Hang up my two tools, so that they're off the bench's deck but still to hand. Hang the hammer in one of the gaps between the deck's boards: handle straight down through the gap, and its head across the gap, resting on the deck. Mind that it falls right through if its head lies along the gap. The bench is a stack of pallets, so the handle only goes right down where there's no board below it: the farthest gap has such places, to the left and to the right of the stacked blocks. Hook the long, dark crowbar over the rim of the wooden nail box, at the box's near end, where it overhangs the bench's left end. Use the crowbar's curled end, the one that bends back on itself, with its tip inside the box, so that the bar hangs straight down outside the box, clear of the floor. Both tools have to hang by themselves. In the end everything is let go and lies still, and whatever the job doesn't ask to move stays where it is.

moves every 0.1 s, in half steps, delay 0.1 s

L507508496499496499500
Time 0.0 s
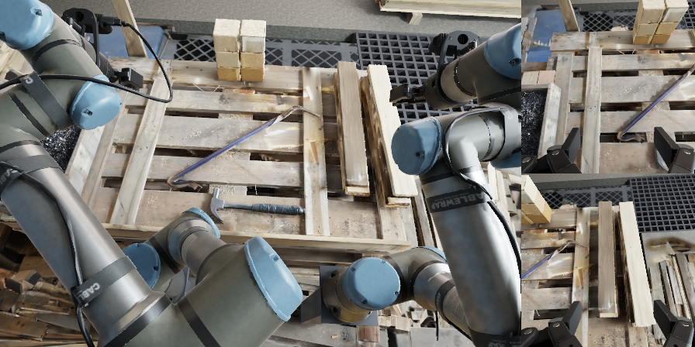C561 R594640376504587549600499492088 L422640384501588548600501495088

L513518494497490497500
L532542485495478494500
L545558478492468494500
L567584467488454489492
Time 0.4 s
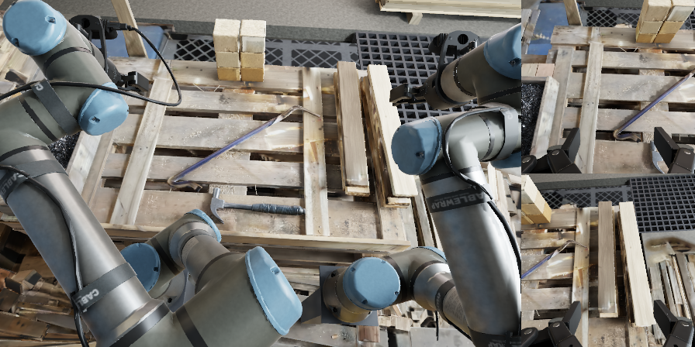C561 R594640376504587549600499492088 L425645383499589546600499504088

L576598462485446486492
L586614455484438485488
L589616455484438485495
L590616454483436483492
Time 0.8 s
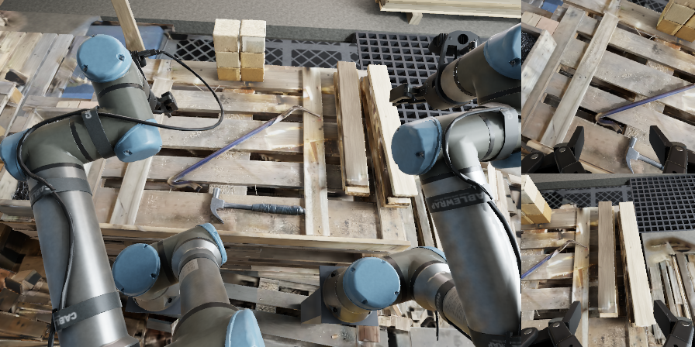C561 R594640376504587549600499492088 L439663375492593536592493538078

L590616454483436483495
L590616454483436483492
L592618456484438485495
L592618456483438483491
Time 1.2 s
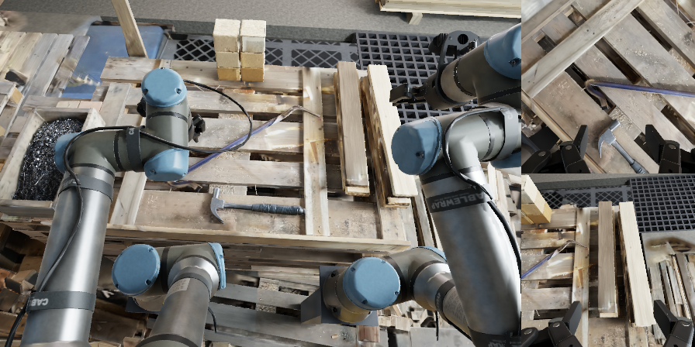C561 R594640376504587549600499492088 L455684367491597522569490572070

L590618454483436483495
L589614455483438483491
L587612457484438485500
L576596462487448488493
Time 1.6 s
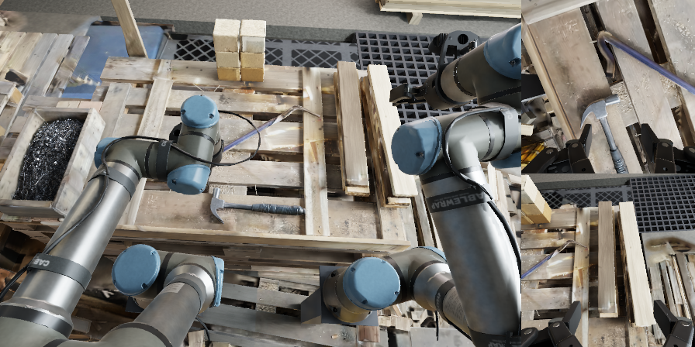C561 R594640376504587549600499492088 L472705359495600508534494594061

L564582467488456489500
L542554478492472494500
L529538485493480495500
L513516494497492497500
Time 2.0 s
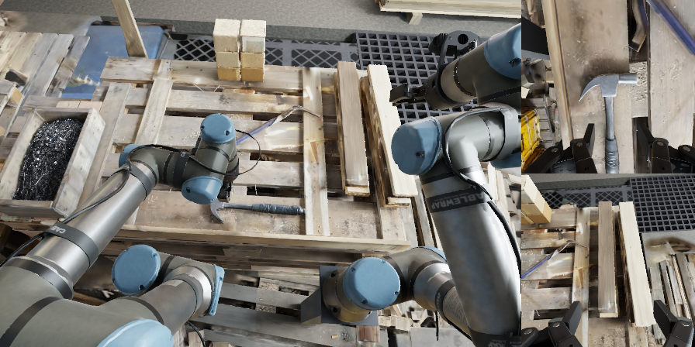C561 R594640376504587549600499492088 L482718354500600501509500600056

L506506497
hold
hold
hold
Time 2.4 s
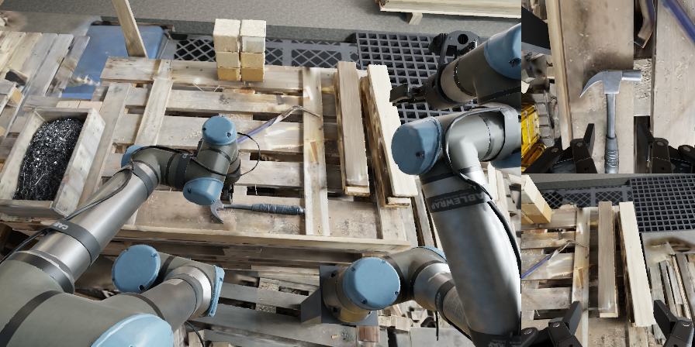C561 R594640376504587549600499492088 L484720353501600500507500600056

L500514500
L500526500
L500558500
L501580501
L501598499
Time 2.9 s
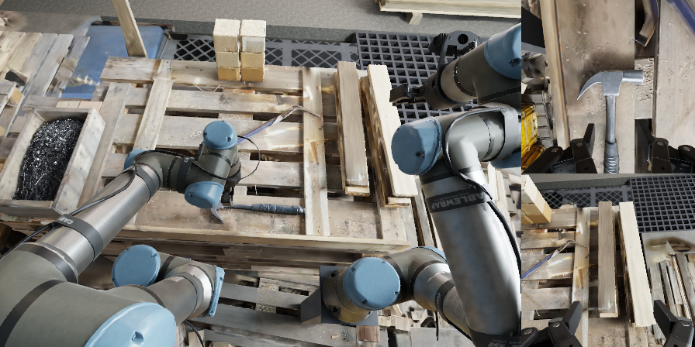C561 R594640376504587549600499492088 L484726353501600500507500600056

L503596500
L501578499
L501562499
L501538499499500501460
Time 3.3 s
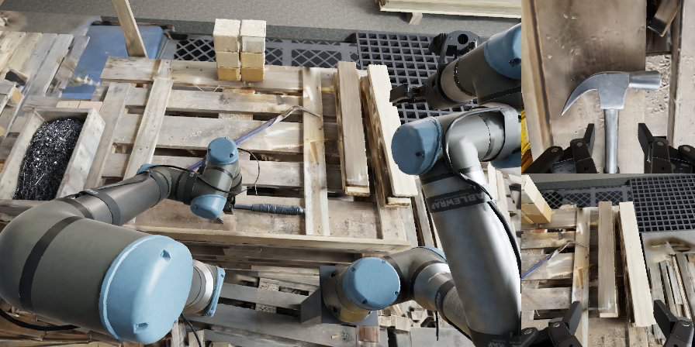C561 R594640376504587549600499492088 L484742353501600500507500600056

L501526499499500501460
L500510500500500500460
L501502501501500499460
L500500500500502500474
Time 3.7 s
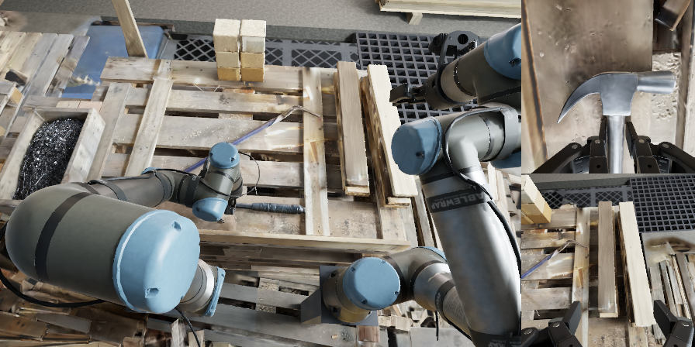C561 R594640376504587549600499492088 L484746353500600499507501600026

L500498500500502500477
L500498500501500501477
L500498500501500501477
hold
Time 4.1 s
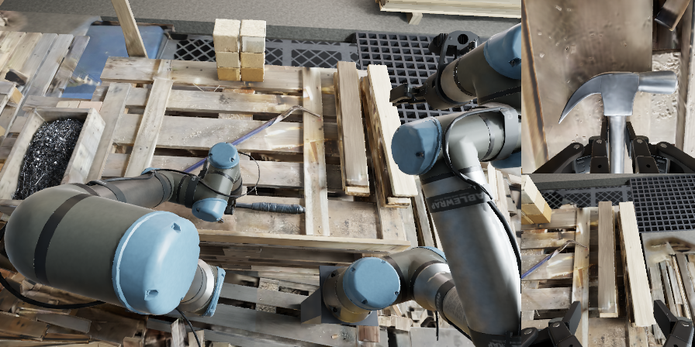C561 R594640376504587549600499492088 L484746353500600500507500600023

hold
hold
hold
L501492501
L501484501
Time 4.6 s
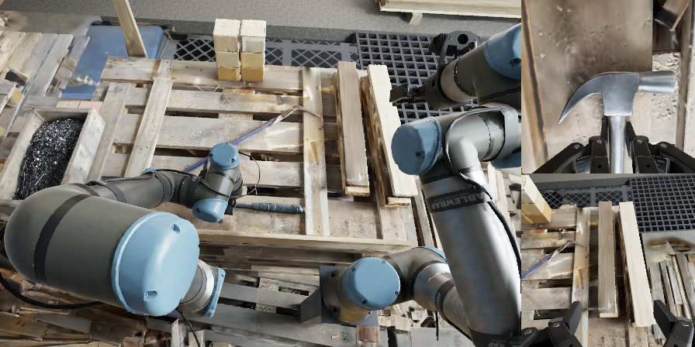C561 R594640376504587549600499492088 L484746353500600500507500600023

L500462506
L500444508503502500490
R494500505499504501500 L503414524511510503490
R488500508498506504500 L504398537517516507490
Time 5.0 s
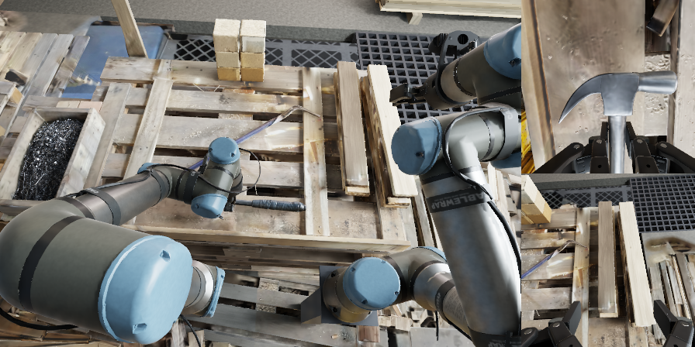C561 R594640376504587549600499492087 L484740353500600500508500600023

R472502520497516508500 L505380557526524511490
R462502526497522511500 L505376568530528513490
R441502542493534517500 L508370581539536516490
R431502548490540519500 L508370587539538516490
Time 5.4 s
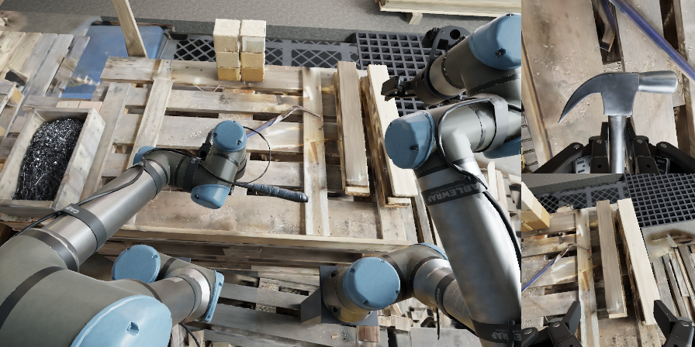C561 R589641380505589546598505482087 L485718364494598517524485596023

R413504562487550525493 L509366591540540518490
R407506564487554528493 L509366591540538518490
R401506569488558529491 L510366590543538518490
R401506567487558528500 L509370588542538517490
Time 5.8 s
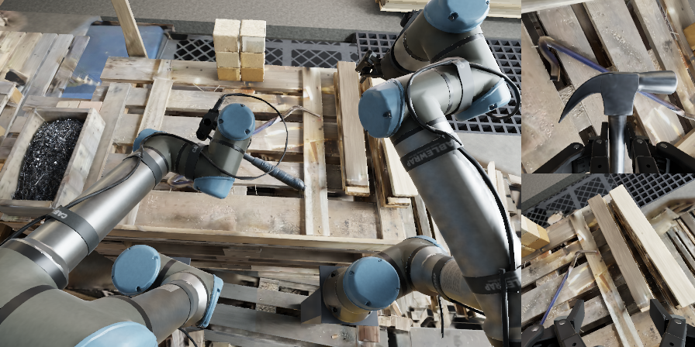C561 R576641389504592539588515456080 L486697378491592539546469583023

R400506568487558528495 L509384588542540517490
R400506568487556528500 L509400588541540519490
R400506568488556529495 L508430587544540520490
R400504568488556529500 L508452587544542520490
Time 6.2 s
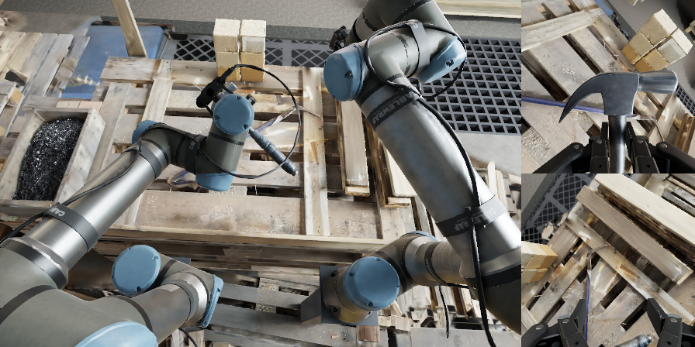C561 R556643402499595530559525423076 L488674396495575566570455555023

R400504568488558529494 L508480584546544521490
R400504571487558528500 L508492584546544521490
R400506571486558529494 L508502581546544521490
R398506569486556529500 L508500581547544520490
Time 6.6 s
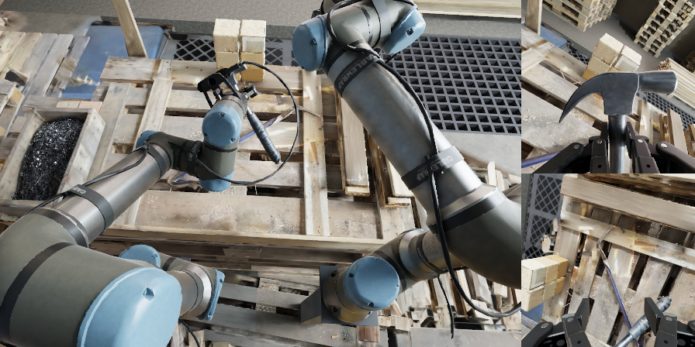C561 R541644413493597525528526407070 L490670410506556583585454525023

R400506568488556529495 L511502581546544521490
R398504569488556529500 L508502581546544521490
R401504569488558529495 L508502581546544521490
R398504569487558528500 L508498581548544521490
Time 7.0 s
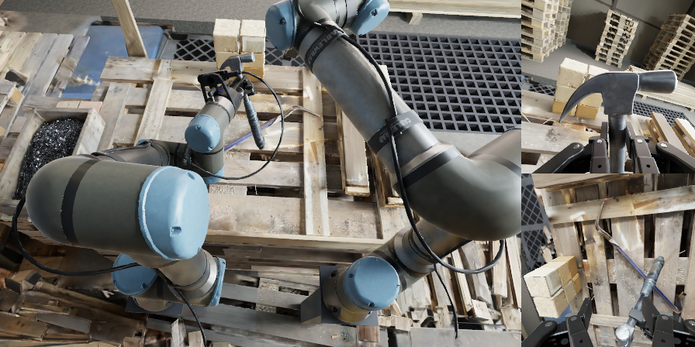C561 R523645425483596521489520403064 L492671425525533591592464488023

R406506563489554526495 L511498579547544520490
R413506559489548523500 L510500577544542520490
R432504547492538521500 L508500566539536516490
R442502541493532517500 L507500556532530515490
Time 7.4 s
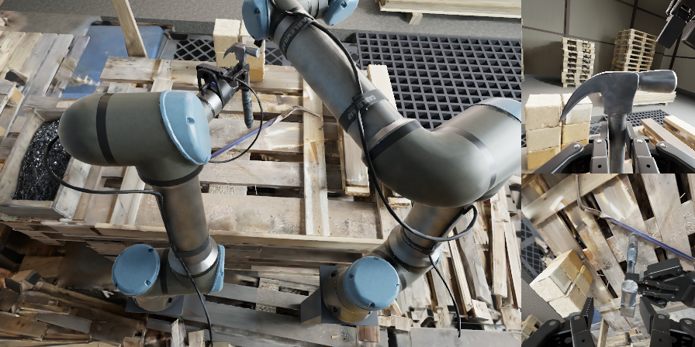C561 R504646438474594522451506413059 L494671441550509586586487451023

R462502526497520511500 L505498536522520510490
R471502518495514507500 L503498524515514508490
R487502506497506503500 L501498510508506503490
R493500504 L498498504
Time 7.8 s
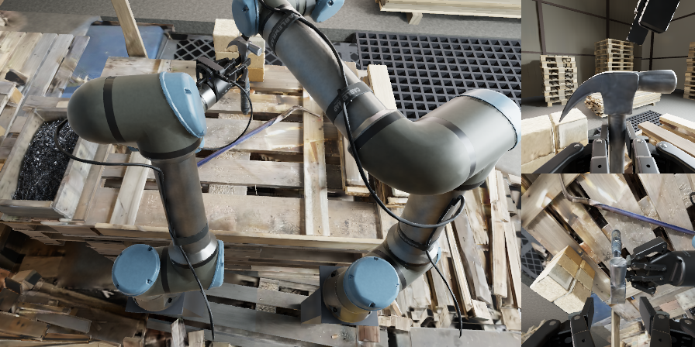C561 R497646443470593522440500420059 L495671447560501580580499440023

hold
hold
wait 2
R494512503
R490522504
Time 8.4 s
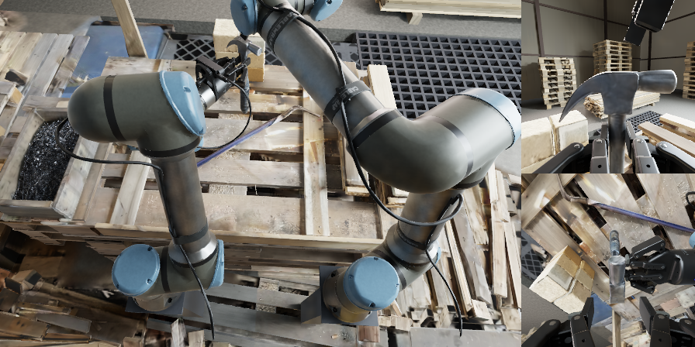C561 R497646443470593522439499421059 L494670448561501579579500439023

R483546508
R480560510
R478562511
R482550510
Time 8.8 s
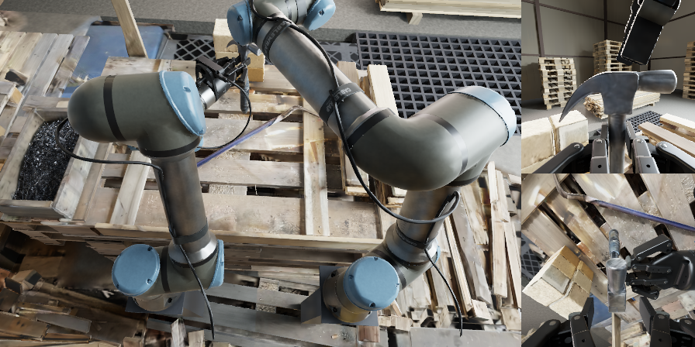C561 R494652444470593522439500421059 L494670448561500579579500439023

R490534506500500500460
R493522504500500500460
R499510501500500500460
R499506501500500500460
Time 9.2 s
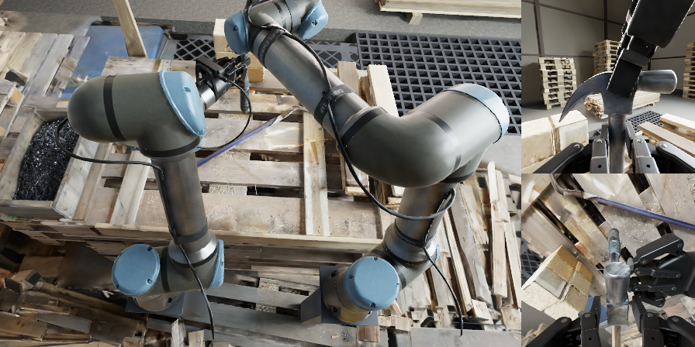C561 R492659446470593522439500421035 L494670448561501579579500439023

R500502500500500500473
R501502499500500500473
R501502499500500500473
hold
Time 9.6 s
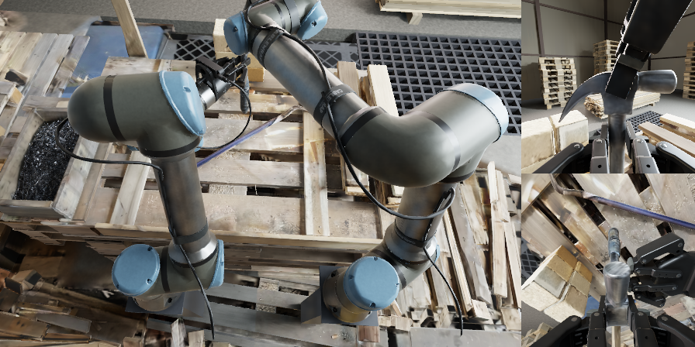C561 R492659446470593523439500421027 L494671448561501579579500439023

hold
hold
L500500500500500500532
L500500500500500500532
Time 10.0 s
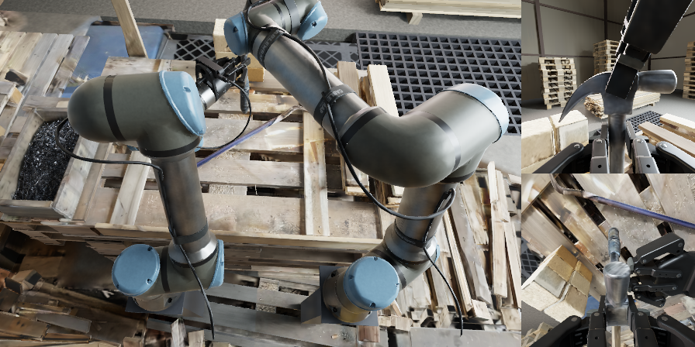C561 R492659446470593523439500421027 L494671448561501579579500439023

L500500500500500500532
L500502500499500499525
R504498507 L496504496499500499513
R509498513 L491504490
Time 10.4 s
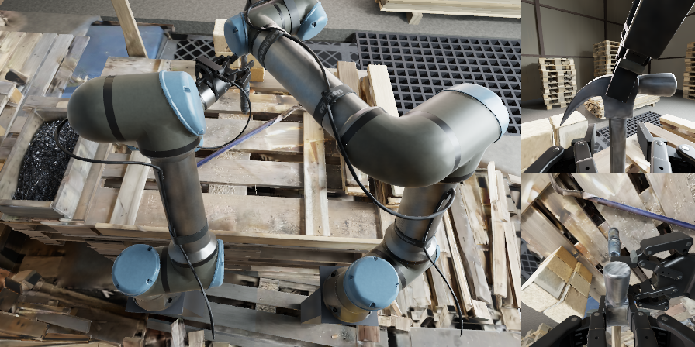C561 R492660446470593522439500421027 L494670448561500579579500439054

R522500528500506500490 L478506472496500504500
R532500536500512500490 L470504460493502507500
R547504547500526500490 L459510445485504516500
R555504553500534500490 L454516439477504523500
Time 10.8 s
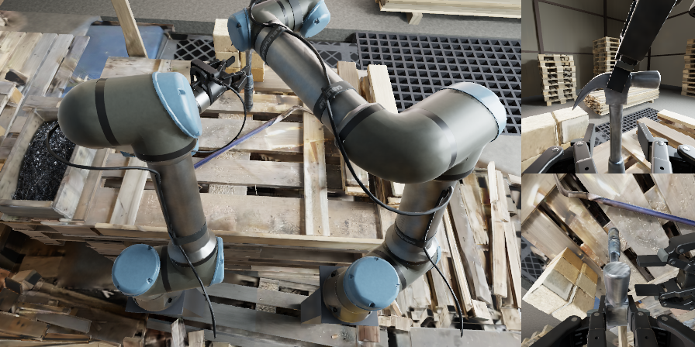C561 R495660450471593523437500422027 L491671443561503579579500439055

R563508556500550500490 L450522432467506535500
R565508555501558501490 L453522435462506539500
R542506532501540501490 L470516454473506530500
R544508531500542500490 L470518457473506530500
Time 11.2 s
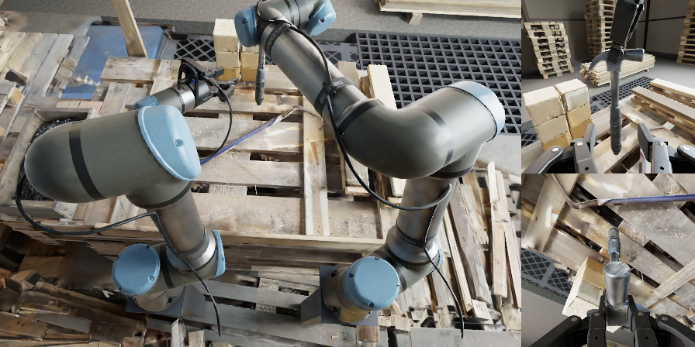C561 R506662459478593530418500443027 L483674432561528574577502436055

R524506518500524500490 L480516472482504519500
R545508532500544500490 L469516456471508531500
R548508535500546500490 L463522450465508536500
R565512546500564500490 L451524433455510548500
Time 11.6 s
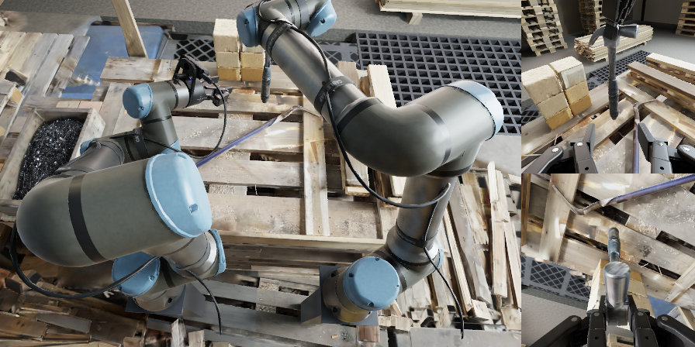C561 R513663464487593535406499465027 L477677424556552564573505432055

R554510540500554500490 L452528431453510550500
R545506532503546500490 L453526432455510548500
R530504522500530500490 L452526431455510548500
R522502515500522500490 L450524432455510548500
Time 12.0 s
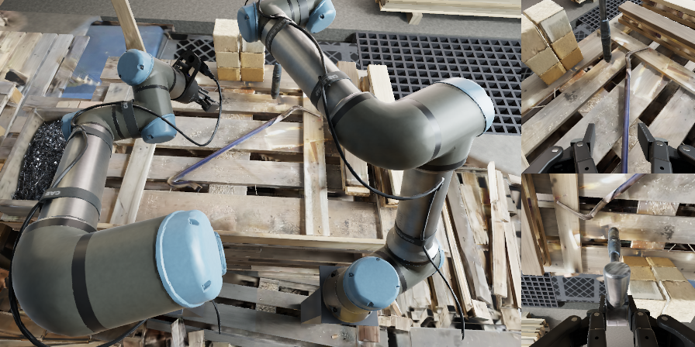C561 R522666471499593537400500497027 L468682412538583541567506426055

R511500509500510500490 L451524433453510547500
R504498504 L454524436455510546500
L461522444462508539500
L467518454468508534500
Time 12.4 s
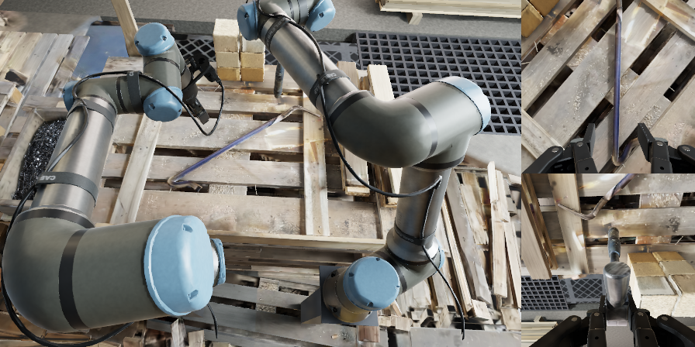C561 R524666472502593537400500504027 L460686400513598514561503421055

L478512469479504521500
L487508479485504513500
L494504490494502505500
L497502497
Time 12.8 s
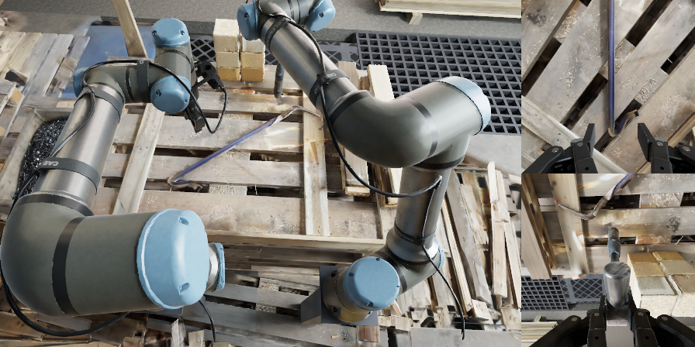C561 R524666472502593537400500504027 L456688394501600502559501419055

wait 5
R502500509
R506502516
R512508535
R517514549499500499490
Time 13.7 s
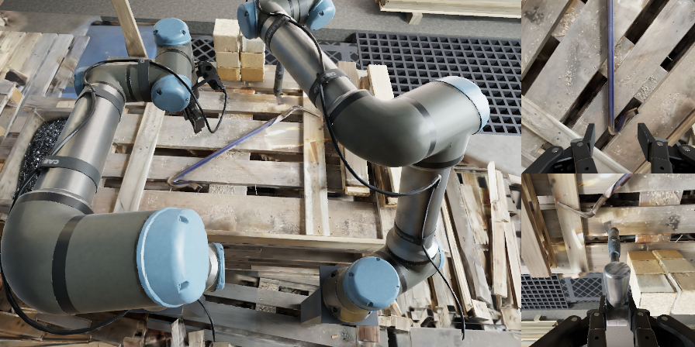C561 R525666474501593538400500504027 L456688394500600500558500419055

R519518558
R519518558499500496490
R515524543
R511526533
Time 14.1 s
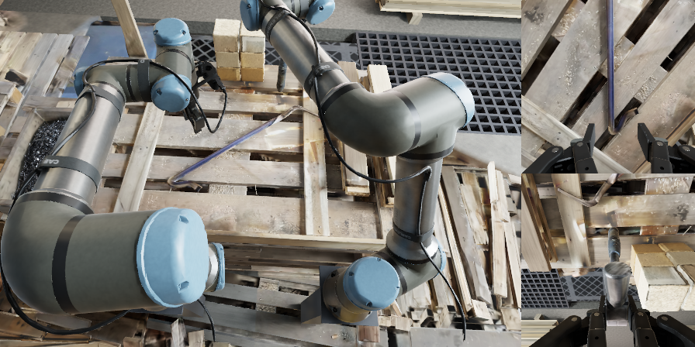C561 R528668483503593537400501504027 L456688394500600500558500419055

R508534515
R504536507
R501542501
R501544501
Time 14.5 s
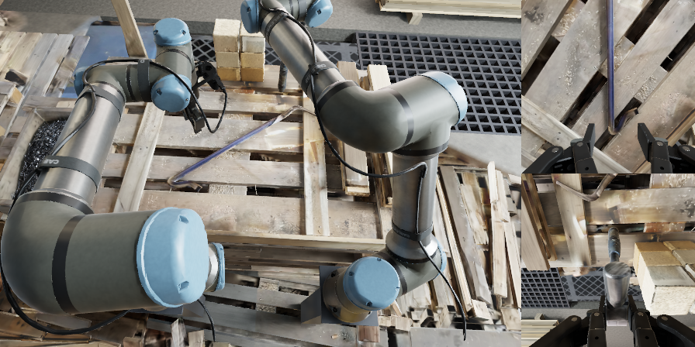C561 R529673486503593537400502504027 L456688394500600500558500419055

R501558501
R503572500
R503598500
R501614501
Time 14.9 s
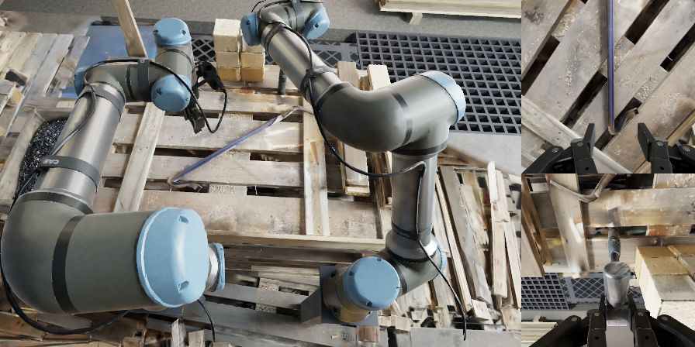C561 R529682486503593537400502504027 L456688394500600500558500419055

R501628501
R501628501
R501628499
R501630499
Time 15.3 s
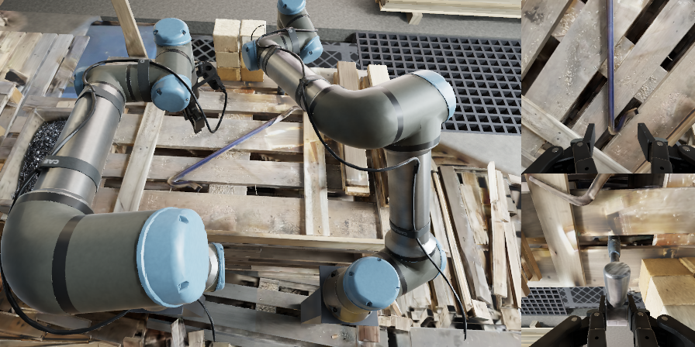C561 R528705486503593538400502504027 L456688394500600500558500419055

R501628499
R501628501
R503610500
R503594500
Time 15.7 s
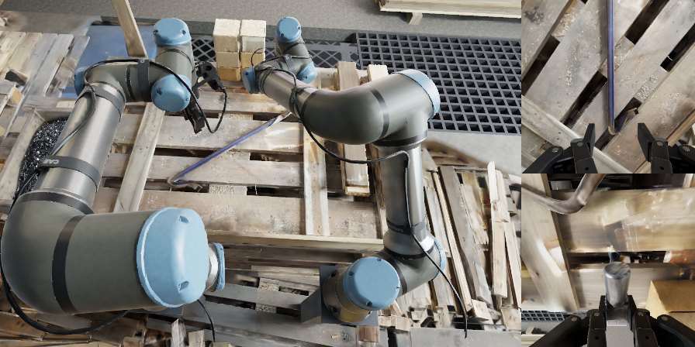C561 R528727486503593538400502504027 L456688394500600500558500419055

R501566499
R501554499
R501534499
R501526499
